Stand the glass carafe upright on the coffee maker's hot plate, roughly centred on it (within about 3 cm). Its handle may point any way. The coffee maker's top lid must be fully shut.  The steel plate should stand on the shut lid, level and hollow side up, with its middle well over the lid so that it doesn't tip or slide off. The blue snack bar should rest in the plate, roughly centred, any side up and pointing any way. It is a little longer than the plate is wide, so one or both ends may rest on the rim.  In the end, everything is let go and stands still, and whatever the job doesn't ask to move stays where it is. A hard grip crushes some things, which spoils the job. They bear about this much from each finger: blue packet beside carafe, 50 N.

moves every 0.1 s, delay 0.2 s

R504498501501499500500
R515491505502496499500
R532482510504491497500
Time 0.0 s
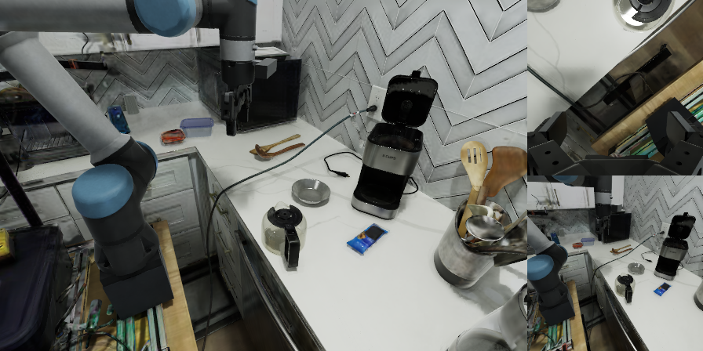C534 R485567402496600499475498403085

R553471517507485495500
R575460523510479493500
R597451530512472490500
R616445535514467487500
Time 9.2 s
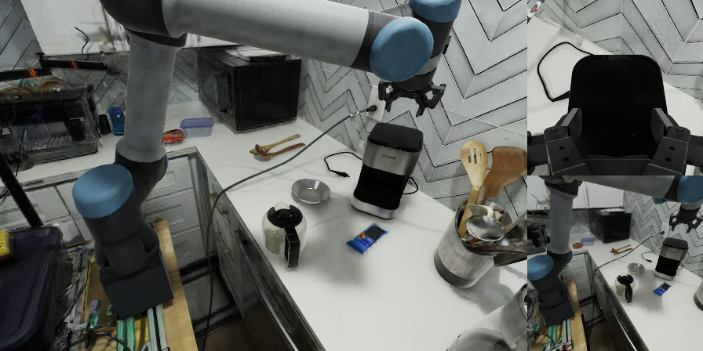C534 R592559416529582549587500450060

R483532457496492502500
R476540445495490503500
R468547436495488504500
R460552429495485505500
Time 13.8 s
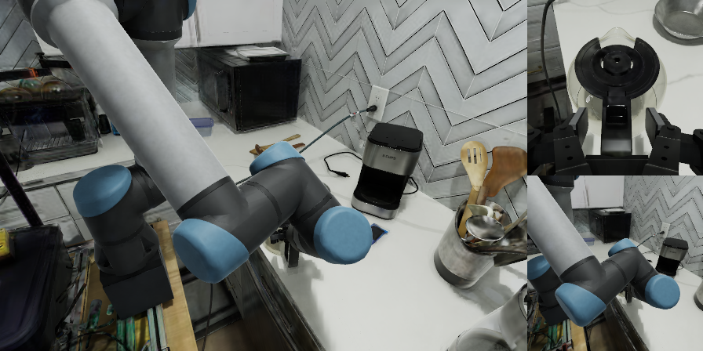C534 R519617363487571569598499519050

R500504503500501501460
R500503503
R500502502500500500463
R500502502501500500476
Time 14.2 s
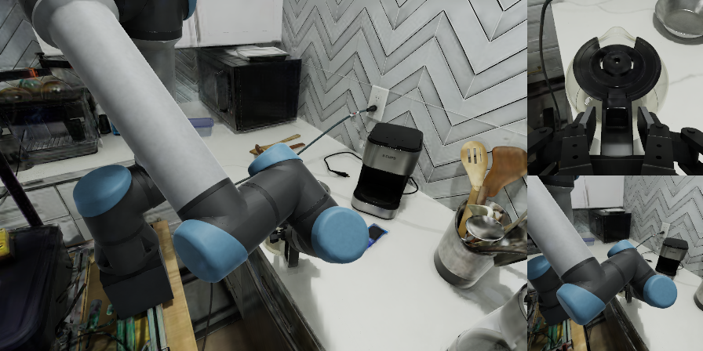C534 R518618364488571569598500518031

R499502501501500500475
R499502501501500500475
R499496501
R499490501
R499484500
R500479500
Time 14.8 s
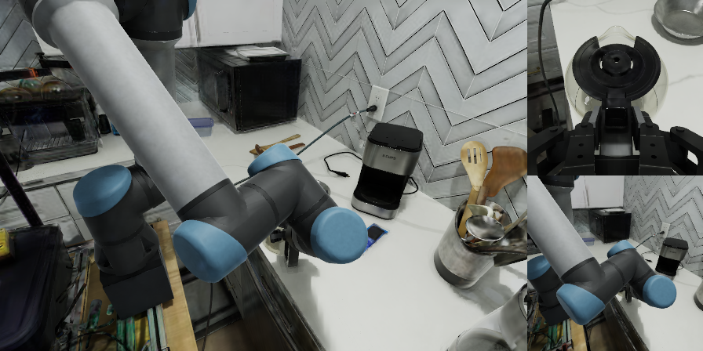C534 R518618364488571570598499518025

R501477499
R501476499
R501475499
R501474499
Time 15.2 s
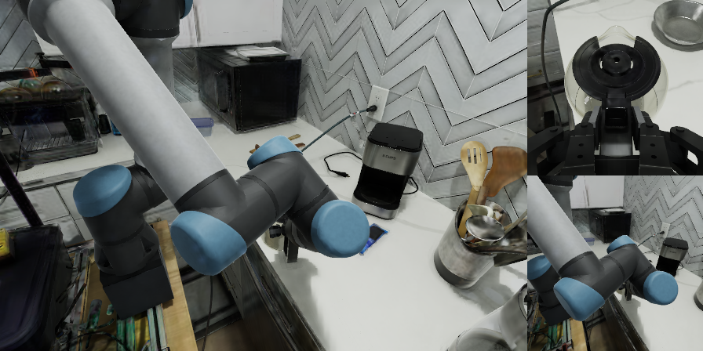C534 R518614365487570570598500518025

R501473499
R501474499
R501480499
R501486499
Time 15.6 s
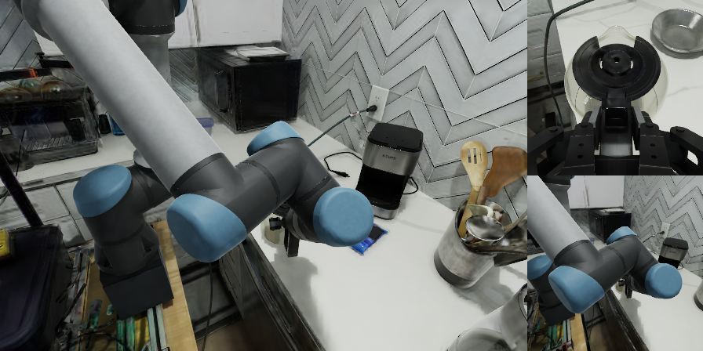C534 R518608365487570570598500518025

R501491499
R501495499
R501497499
R501499499
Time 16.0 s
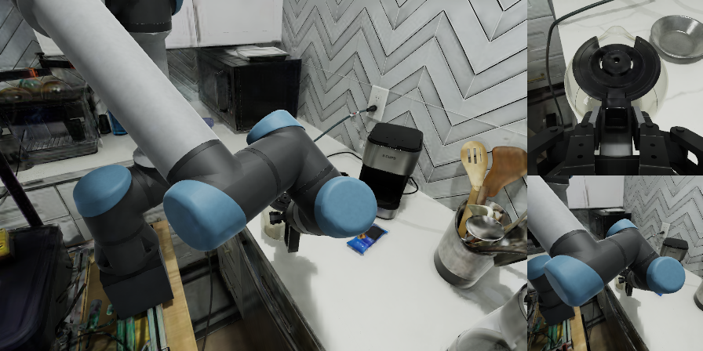C534 R518605365487570570598500518025

hold
hold
hold
hold
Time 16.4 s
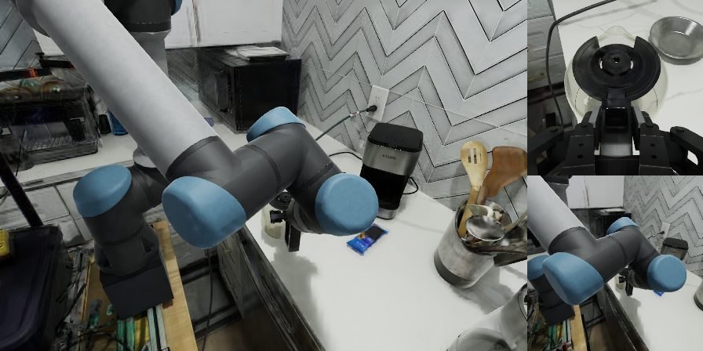C534 R518604364488571570598499518025

R503502500499501501490
R510504500498503501490
R520507500496508501490
R533510500495513501490
R546512500493518501490
R557512502493523501490
R566511504494526501490
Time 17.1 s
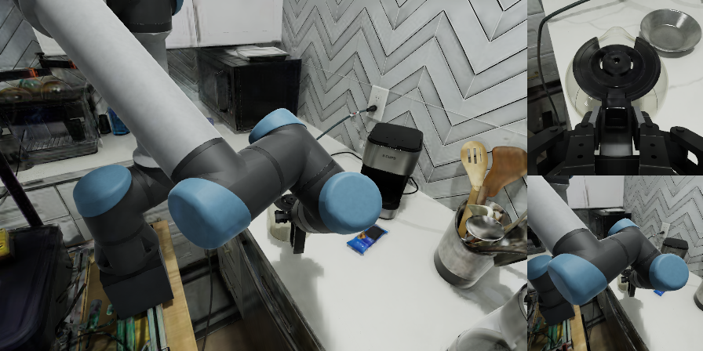C534 R523605364492573568599500512025

R572508508495529500490
R575505511498530499490
R575501515500531498490
R573496518503530498490
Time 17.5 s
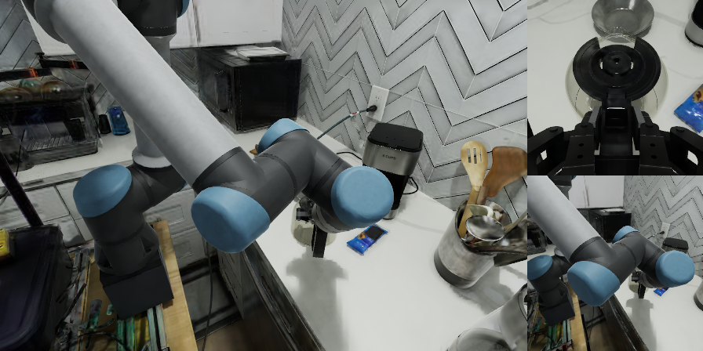C534 R535607364503576565600501494025

R567493521505528497490
R560490522507525497490
R551489522507521497490
R540490520507517498490
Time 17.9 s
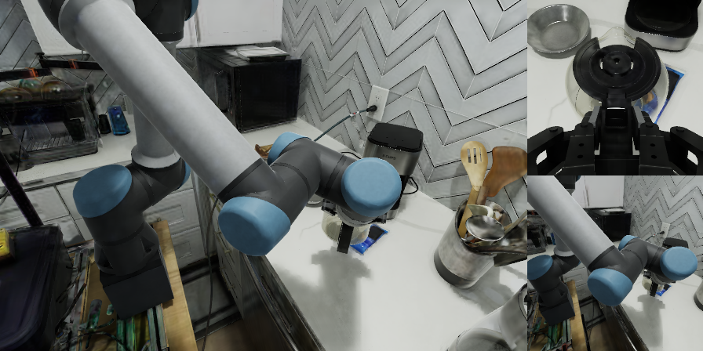C534 R555607368523576561594499466025

R529492516506512499490
R518495511504507499490
R510497507502504500490
R505499504
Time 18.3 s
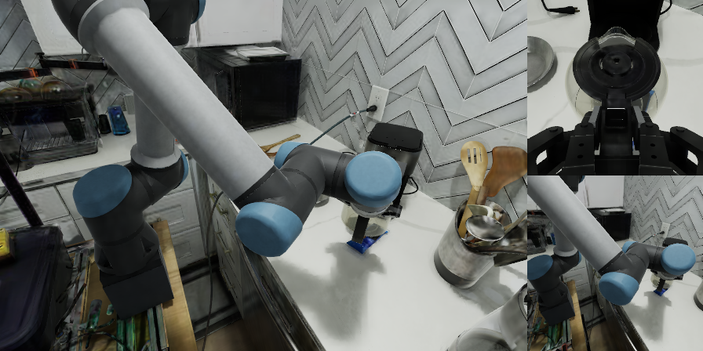C534 R566604373534572561588499452025

R503500503
R502501502
R501501502
R501501501
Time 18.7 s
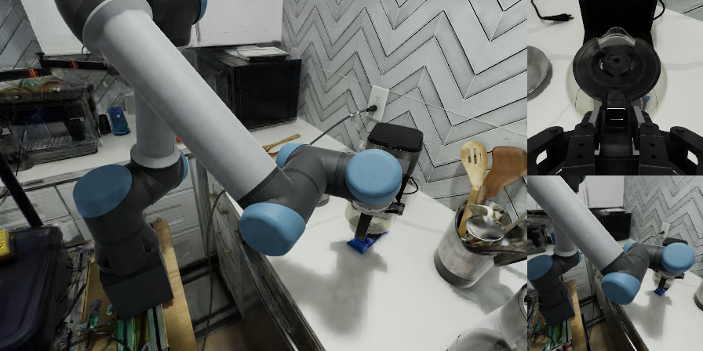C534 R567604374535571561587500450025

R500501501
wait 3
R503500505
R506500510
R509500515
R511500518
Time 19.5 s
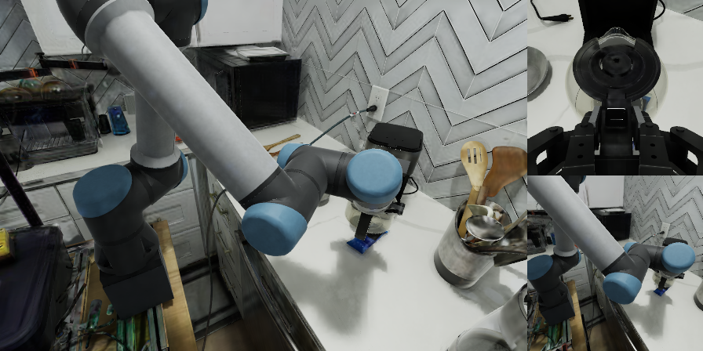C534 R568604374535571561587500450025

R512500520
R512500521
R512500521
R513500521
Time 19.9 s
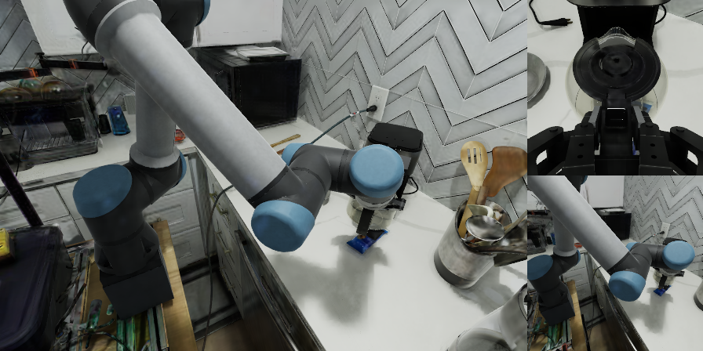C534 R570604379535571561587500450025

R513500521
R513500521
R513500521
R513499521
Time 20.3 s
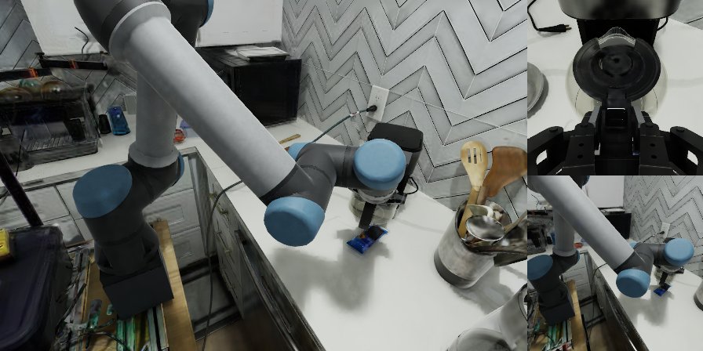C534 R573604384535571561587500450025

R513499521
R513499521
R513500521
R512500521
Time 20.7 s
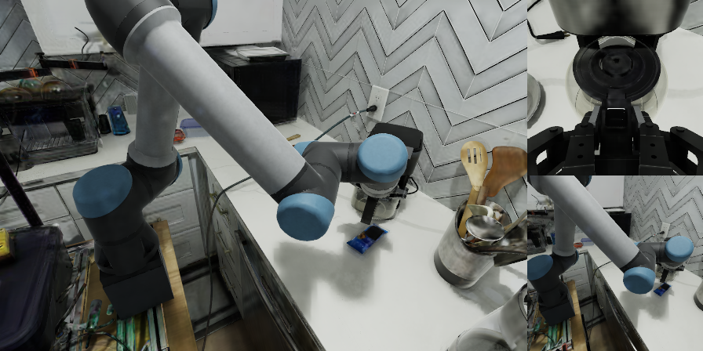C534 R576604389535571561587500450025

R509500516
R509500515
R508500514
R509500514
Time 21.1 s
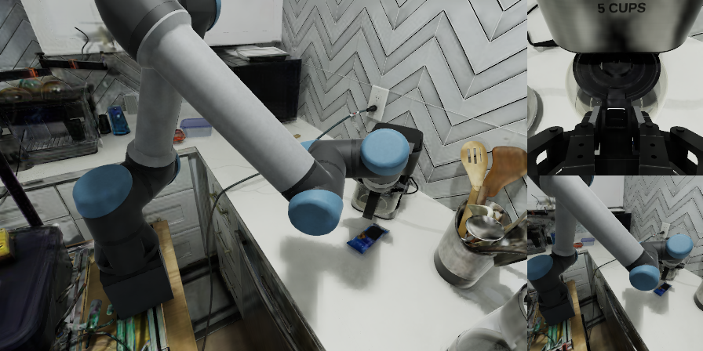C534 R579604394535571561587500450025

R508500514
R508500513
R508500512
R507500511
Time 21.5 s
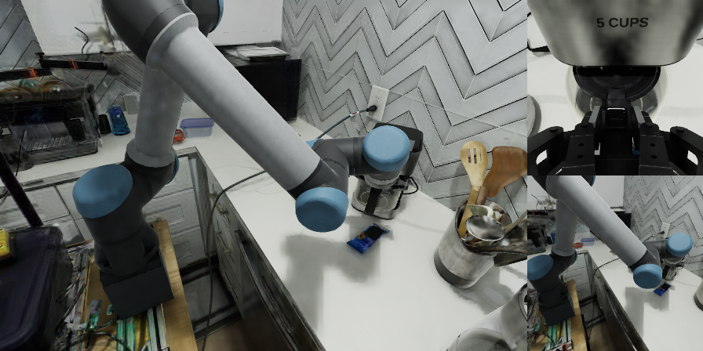C534 R580604397535571561587500450025

R506500510
R506500509
R505499508
R505499507
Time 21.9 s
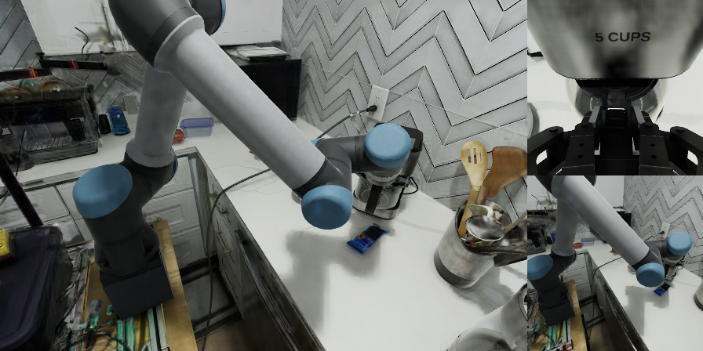C534 R582604400535571561587500450025

R504499506
R504500505
R503500505
R503500505
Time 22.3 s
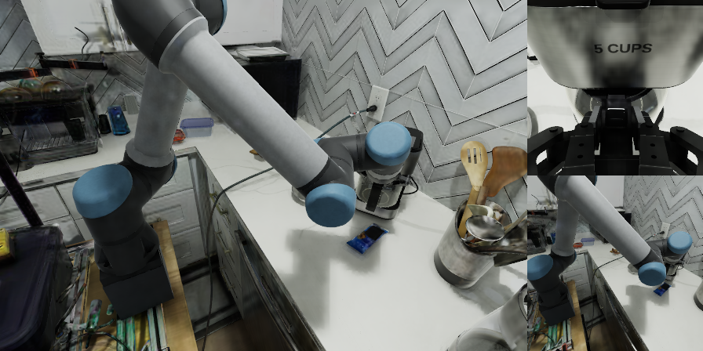C534 R583604402535571561587500450025

R503500504
R503500504
R503500504
R502499503
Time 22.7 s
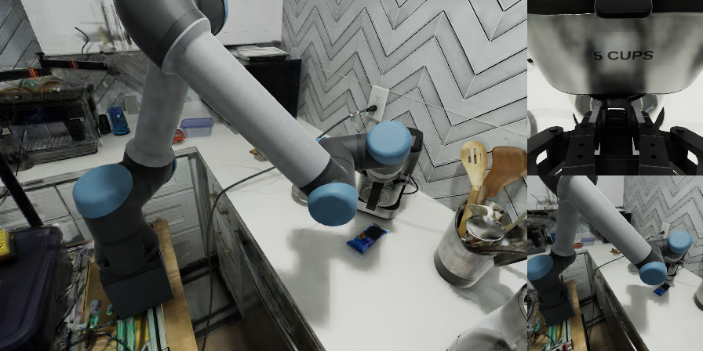C534 R584604403535571561587500450025

R502500502
R501501502
R501502501
R501503501
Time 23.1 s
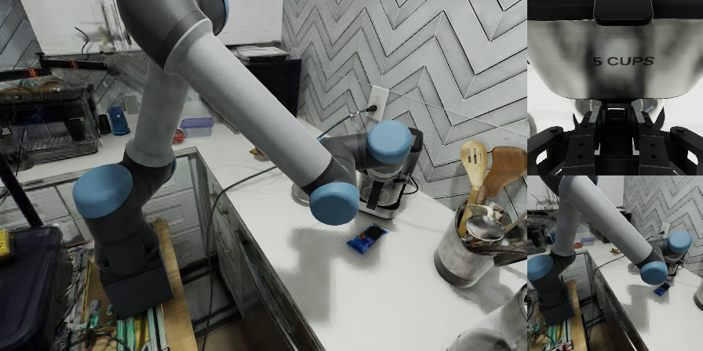C534 R585604404535571561587500450025

R501503501
R501504501
R501503501
R501503501
